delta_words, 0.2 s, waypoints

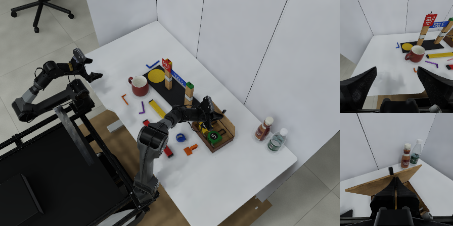R 234 1142 683, 91 38 16, 18 -1 -98, 0. L -365 1108 940, 69 53 49, 56 5 -83, 100. Camera 1291, 0 85 52, 100 0 0

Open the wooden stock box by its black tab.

R right 31 up 9 away 23 tipaway 1 ccw 1 tipright 1
